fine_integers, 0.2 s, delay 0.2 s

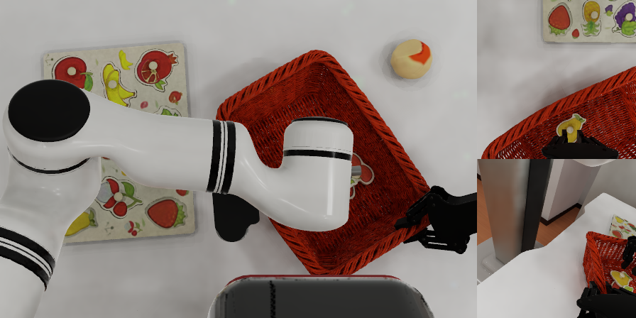R 174 -174 80, -19 72 -67, 81 51 31, 14. L 234 -47 57, 5 -14 -99, 100 4 4, 20. Camera 139 39 851, 17 2 -99, 1 -100 -2
17375,-17405,7967,-10502,-22352,-8385,1392,23420,-4693,5695,20813,21694,-1097,1969

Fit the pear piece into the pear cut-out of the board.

17370,-17428,7941,-10489,-22373,-8395,1022,23554,-4935,4609,20812,21692,-1100,2008
